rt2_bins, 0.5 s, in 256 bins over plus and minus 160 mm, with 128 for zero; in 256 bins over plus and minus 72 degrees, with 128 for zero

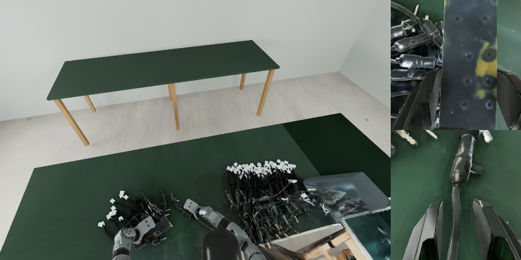R 342 135 16, 33 68 -65, 89 -45 -1, 26. L 211 291 113, 30 -48 -82, -84 -54 2, 50. Camera -61 77 1102, 68 0 -73, -2 -100 -2

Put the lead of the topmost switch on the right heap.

0 128 128 123 128 128 128 175 128 128 128 128 128 128 232
